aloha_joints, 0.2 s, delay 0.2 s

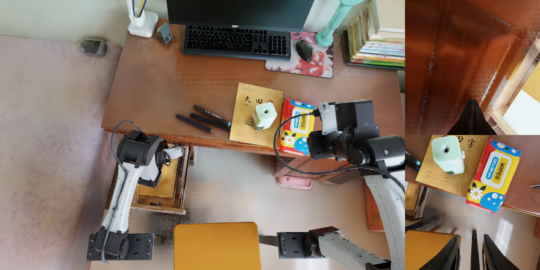R joints 9 73 82 -74 0 1, 276 -266 247, 42 7 -91, 14 -99 -1, 26. L joints -15 166 55 76 -6 66, 430 213 -207, 81 -11 -57, -58 -27 -77, 0. Camera 42 46 921, 35 -1 -94, -1 -100 0
[-0.259, 2.892, 0.952, 1.330, -0.099, 1.150, 0.00, 0.161, 1.278, 1.432, -1.288, 0.001, 0.019, 0.26]

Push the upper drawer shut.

[-0.276, 2.828, 0.806, 1.379, -0.113, 1.133, 0.00, 0.161, 1.278, 1.432, -1.288, 0.001, 0.019, 0.25]
